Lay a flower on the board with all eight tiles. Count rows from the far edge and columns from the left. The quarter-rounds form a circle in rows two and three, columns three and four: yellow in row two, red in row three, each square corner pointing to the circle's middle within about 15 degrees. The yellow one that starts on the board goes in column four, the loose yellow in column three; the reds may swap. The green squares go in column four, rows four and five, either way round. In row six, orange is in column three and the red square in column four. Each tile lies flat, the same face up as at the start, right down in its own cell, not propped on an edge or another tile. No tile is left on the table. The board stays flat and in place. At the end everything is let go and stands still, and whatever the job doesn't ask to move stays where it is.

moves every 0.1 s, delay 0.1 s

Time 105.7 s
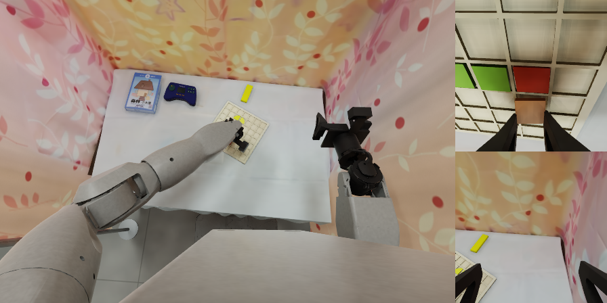C573 R578648325501538592600500499089e570636166 L494731338481595525446511417023e434632256 E500574

L499502499
hold
hold
L501502499
L502502498
L502502498
L501502499
L501502499
L501502499
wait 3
L502500499
L503500498
L502501499
L501501499
hold
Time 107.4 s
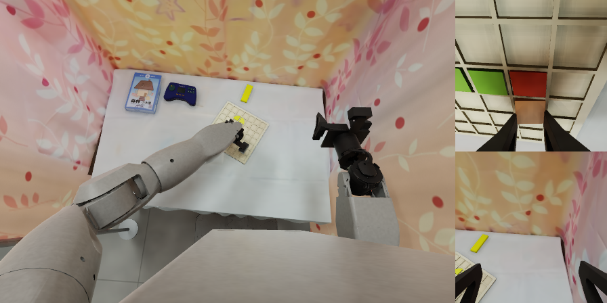C573 R578648325501538592600500499089e570636166 L494732337481595525446511417023e434632255 E500574

hold
hold
L500500500500500500506
L500500500500500500506
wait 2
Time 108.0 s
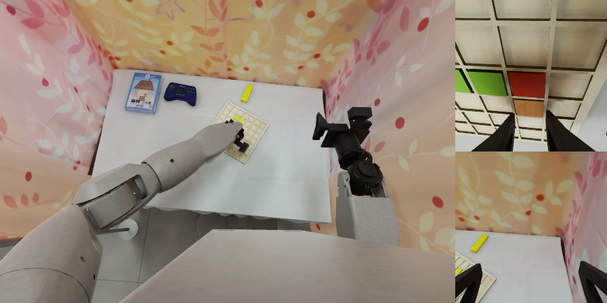C573 R578648325501538592600500499089e570636166 L494732336481595525446511417028e434633255 E500574

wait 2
L499499502
L498497503
L498492502500502500500
L496487500499505499500
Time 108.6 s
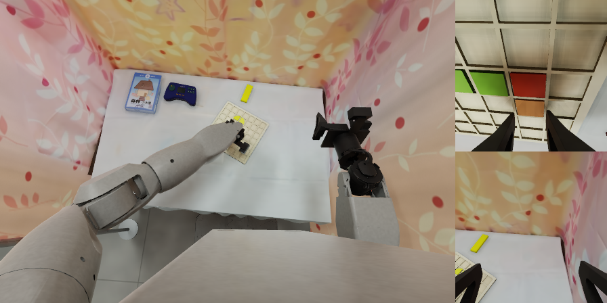C573 R578648325501538592600500499089e570636166 L495731336482595525445511417028e432632255 E500574

L489486491496515498500
L481486485493523497500
L469490475491529497513
L472495484494520499513
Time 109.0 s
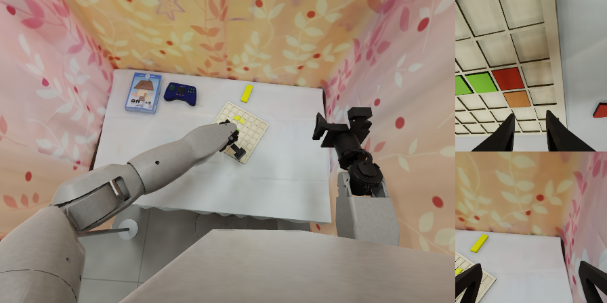C573 R578648325501538592600500499089e570636166 L492725329494598520423508436033e421628254 E500574

L469496478493523499507
L474499473490532499500
L471501469487537500500
L472505485490530502500
